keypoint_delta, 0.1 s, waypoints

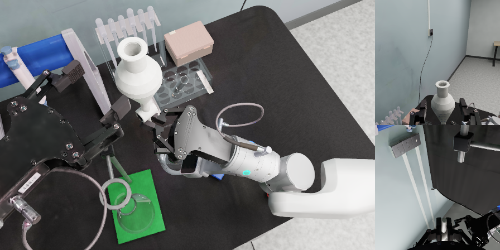R -55 424 186, -88 -42 21, -21 -4 -98, 8. L -92 270 148, 61 3 79, 79 -2 -61, 58. Camera 765, 0 92 39, 100 0 0

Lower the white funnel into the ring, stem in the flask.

R499499499499498491503499507 L503499504496503502504502497
